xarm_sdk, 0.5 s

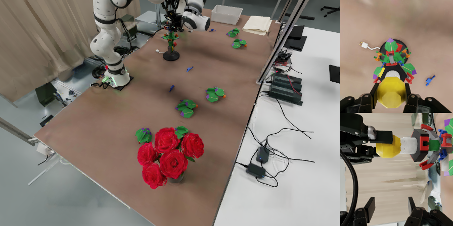R 211 -129 366, -96 19 -18, 18 -3 -98, 59. L 186 -23 368, 4 -3 -100, 96 26 3, 45. Camera 859 -1159 866, -32 51 -80, 86 50 -3
right.set_servo_cartesian([210.7, -128.8, 365.7, -100.5, -0.3, 78.7])
right.set_gripper_position(577)
left.set_servo_cartesian([186.1, -22.6, 368.1, 178.4, 1.9, 105.2])
left.set_gripper_position(435)

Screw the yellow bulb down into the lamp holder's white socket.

right.set_servo_cartesian([210.7, -129.0, 365.8, -100.4, -0.3, 78.7])
right.set_gripper_position(578)
left.set_servo_cartesian([183.3, -21.5, 369.1, 178.5, 2.0, 104.9])
left.set_gripper_position(42)
